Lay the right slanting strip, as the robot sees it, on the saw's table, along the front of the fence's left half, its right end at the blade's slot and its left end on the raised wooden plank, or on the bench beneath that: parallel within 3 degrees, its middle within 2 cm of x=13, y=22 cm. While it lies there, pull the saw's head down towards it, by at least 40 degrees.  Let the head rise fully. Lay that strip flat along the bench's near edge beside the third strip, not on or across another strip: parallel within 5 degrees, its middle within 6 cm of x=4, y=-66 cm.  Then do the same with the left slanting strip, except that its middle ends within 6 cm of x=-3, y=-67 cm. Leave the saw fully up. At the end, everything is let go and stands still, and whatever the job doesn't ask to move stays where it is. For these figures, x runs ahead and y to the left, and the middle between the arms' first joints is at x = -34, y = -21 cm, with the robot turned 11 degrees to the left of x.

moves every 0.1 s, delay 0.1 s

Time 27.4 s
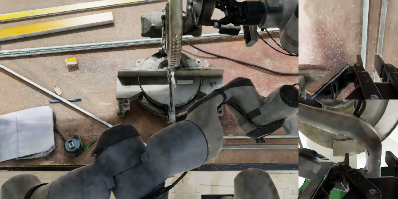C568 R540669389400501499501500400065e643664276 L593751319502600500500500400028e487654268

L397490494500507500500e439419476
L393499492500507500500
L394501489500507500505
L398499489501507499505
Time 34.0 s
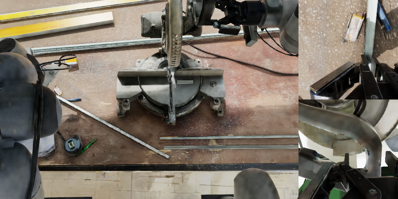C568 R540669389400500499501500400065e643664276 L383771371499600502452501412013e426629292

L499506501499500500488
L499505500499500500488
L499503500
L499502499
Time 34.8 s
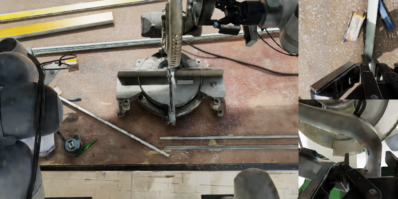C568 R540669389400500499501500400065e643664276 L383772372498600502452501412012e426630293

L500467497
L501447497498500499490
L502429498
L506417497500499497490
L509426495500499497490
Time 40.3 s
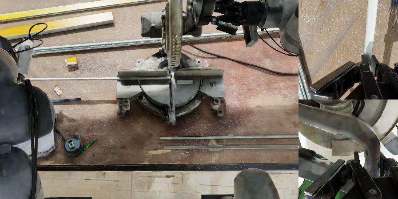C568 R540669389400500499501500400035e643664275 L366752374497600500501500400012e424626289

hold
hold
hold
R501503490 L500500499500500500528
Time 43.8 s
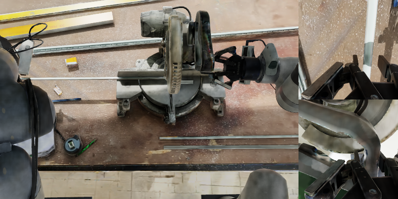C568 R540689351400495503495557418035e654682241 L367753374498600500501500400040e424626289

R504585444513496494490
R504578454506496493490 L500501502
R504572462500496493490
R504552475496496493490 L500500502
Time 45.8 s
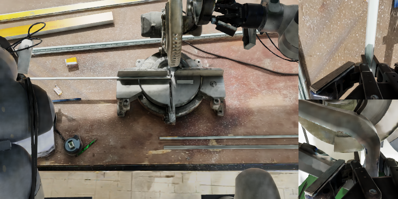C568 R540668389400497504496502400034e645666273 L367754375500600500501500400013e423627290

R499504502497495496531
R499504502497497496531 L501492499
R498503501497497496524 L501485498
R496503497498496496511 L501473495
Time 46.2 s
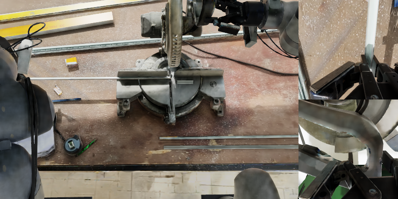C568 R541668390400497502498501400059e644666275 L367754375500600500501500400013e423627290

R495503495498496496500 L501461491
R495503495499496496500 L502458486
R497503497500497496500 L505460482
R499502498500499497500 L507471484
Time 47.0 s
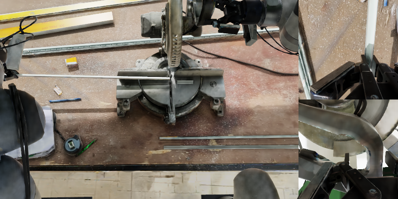C568 R539669390400501499501499400064e642662276 L365742373501600500499500400013e422622283

R502500499 L506495493
R501499498 L504494495
R501498498 L501495498
R501498498 L499497499
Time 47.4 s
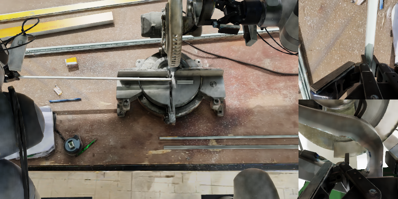C568 R539670390400502499501499400064e642662276 L367742370500600499500499400013e422621281

R501498498
R500498498 L498501502
R500498498 L498502503
R499498498 L498502503
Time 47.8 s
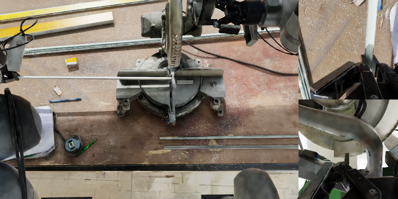C568 R540670390400501499501499400064e642662276 L367741370501600500501500400013e421620279

R499498498 L498502503
R499498498 L499502502
R499499499 L499502502
R500499499 L499502502
L499502501
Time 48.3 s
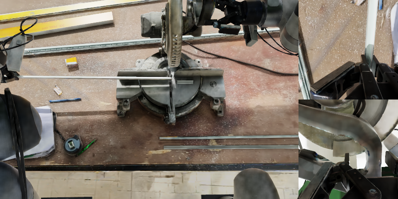C568 R540669389400501499501499400064e642663276 L367741370501600500501500400013e421620279

L499502501
L499502501
L499502501
L499502501
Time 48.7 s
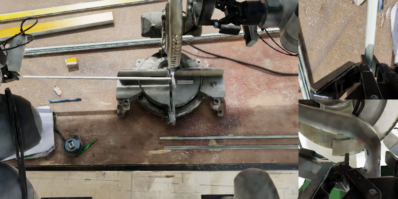C568 R540669389400500499501499400064e642663276 L367741370501600500501500400013e421620279

hold
hold
R499501501
R499501501 L499499501
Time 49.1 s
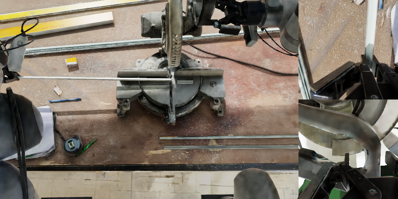C568 R540669389400500499501499400064e642663276 L367742370500600500500500400013e422620280

R499501501 L499499501
R504501501 L509498496500500499490
R509501501 L518499491
R519501501 L535498481
R527501501 L551498471
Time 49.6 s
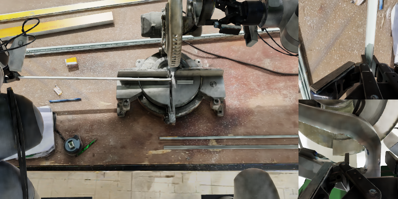C568 R540669389400500499501499400064e643663275 L368742370499600499501499400013e422620279

R536501500 L571495459501500496490
R543502500 L584494449502500494490
R543503501 L593493442503501493490
R539503502500498500500 L597494439504501492490
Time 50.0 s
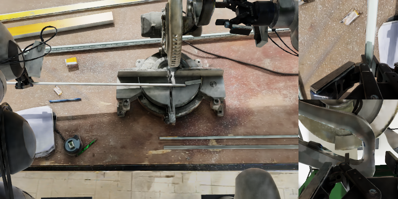C568 R550668389400500501499500400064e644664272 L384742362495600496502496400013e420615268

R531502502e504512501 L599494439504502491490
R525502502 L598494440504502491490
R518502501 L595494442503502492490
R514502501 L592494444503502494490
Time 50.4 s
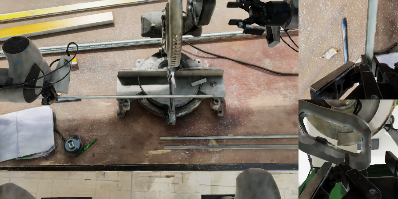C568 R559669389400499501499501400064e645665270 L412742347499600497503497400013e410611249

R510502500 L590495446503502495490
R507502500 L589496447502501496490
R505502499 L589498450502501496490e495502472
R504502499 L589499453501501496490e500501482
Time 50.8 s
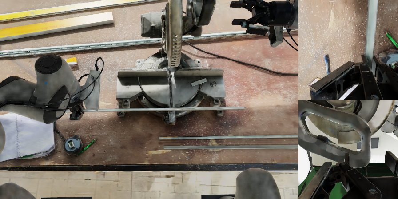C568 R561669390400498501499501400064e646666270 L438741333501600499502499400013e407611239

R504502499 L590500456500501496490
R504502499 L591501458498501496490
R503501501 L592502462497500497490
R502501502 L592504466497500498490
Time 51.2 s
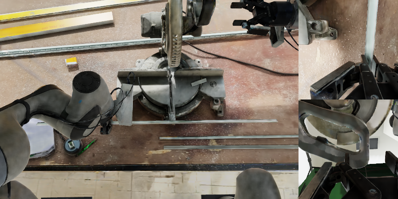C568 R562669389400499500500500400064e646667270 L466740321503600500501500400013e410611237

R499500502 L592507474496500499490
R498500502 L594509479495500499490
R498500502 L596512483495500500490
R499499501 L597513485495500500490
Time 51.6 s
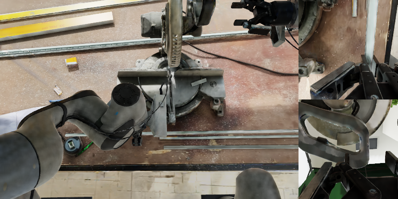C568 R562669389400500499501499400064e646667271 L493740311505600498501498400013e419610243

L598513486495500501490
L598513485495500500490
L598511485494500501490
L597510483494500501490
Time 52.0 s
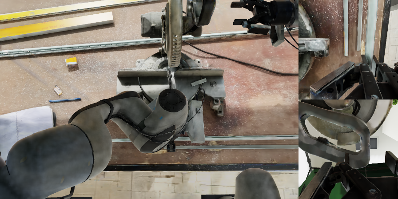C568 R562669390400499499501499400064e646667272 L522742307506600495501495400013e437613252

L597509483494499501490
L597510483494499501490
L590516484494500501490
L583522486494500501490e559541523
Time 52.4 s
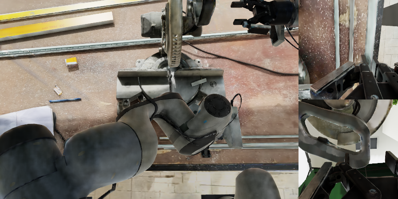C568 R562669390400499499501499400064e646667272 L550745302506600493501493400013e455620258

L567529490495500501490e552541520
L554534494496500501490
L539534498497500501490
L529531499
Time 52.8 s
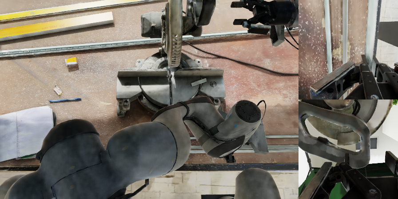C568 R562669390400499499501499400064e646667272 L570754299506599490501489401013e470631263

L519528498
L512525498
L508522497e516514495
L506520497e514512493
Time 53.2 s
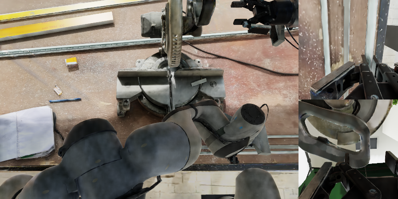C568 R562669390400499499501500400064e646667272 L574764299504599488501488401013e477638266

L505516497
L505514498
L505511499
L505509500
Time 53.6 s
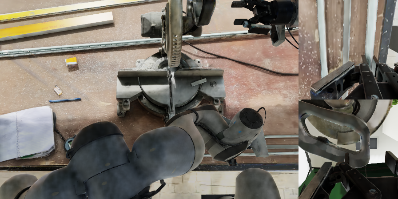C568 R562669390400499499501500400064e646667272 L574769298504599489503488401013e480641265

L505506500
L505502500e506504493
L504500500e505502492
L504499499
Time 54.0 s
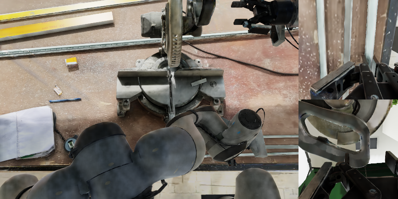C568 R562669390400499499501499400064e646667272 L575772298504599488503488401013e481642265

L504498498
L504498498
L503499499
hold
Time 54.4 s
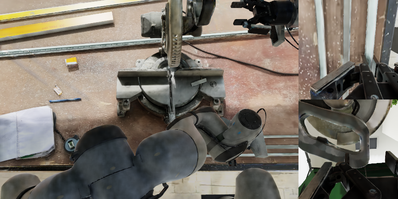C568 R562669389400499499501499400064e646667271 L575771298505599488502488401013e481642264

hold
hold
hold
hold
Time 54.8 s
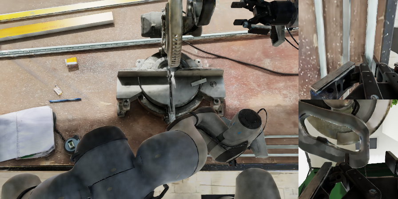C568 R562669389400499499501499400064e646667271 L576771298505599488501488401013e481642263

hold
L500499500500500500516
L500499500500500500516
L500499500500500500516
L499499500499500501507
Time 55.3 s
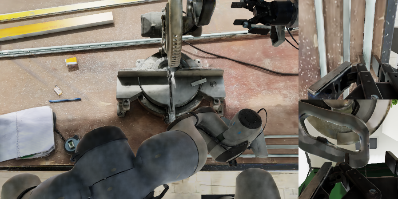C568 R562669389400499499501499400064e646667271 L576771298505599488501488401025e482642263

L498491501
L497483502
L495466503499500501512e490484491
L493450504499500501512e483477489
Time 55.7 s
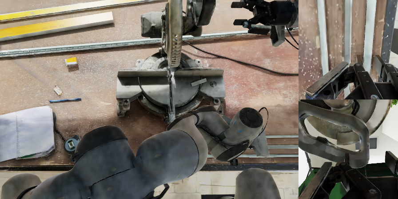C568 R562669389400499499501499400064e646667271 L577770299506599488501488401028e481642263

L491437504500500501527
L489430503499500501516
L488440501499500501520
L487453501499500502507
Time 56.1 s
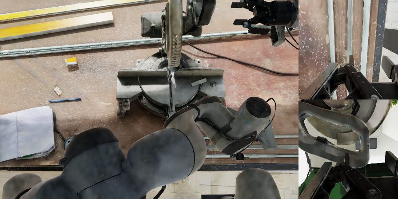C568 R562669389400499499501499400064e646667271 L577753301507599488501488401054e477636261

L488473500500500502505
L489488499
L490497499
L490500499500500503500
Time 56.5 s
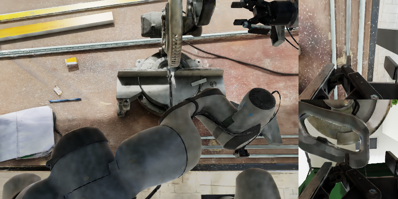C568 R562669389400499499501499400064e646667271 L577744302508599487501487401060e473632260

L490500499500500503500
L490500499501500503500
L491499500
L493499501
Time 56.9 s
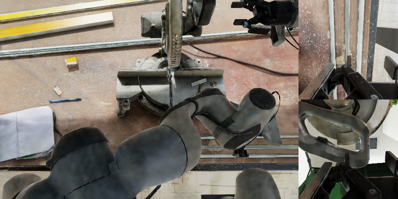C568 R562669390400499499501499400064e646667271 L576744301506599487500487401060e473632260

L494498500
L496497500
L497497499
L498497499
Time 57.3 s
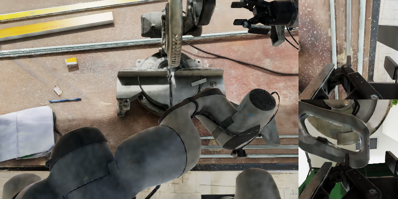C568 R562669390400500499501499400064e646667271 L575745302505599488500488401060e473632260

L499499499
hold
hold
hold
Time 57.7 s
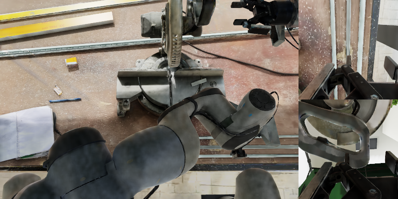C568 R562669390400500499501499400064e646667271 L574744302505599488501488401060e472631259

hold
hold
hold
hold
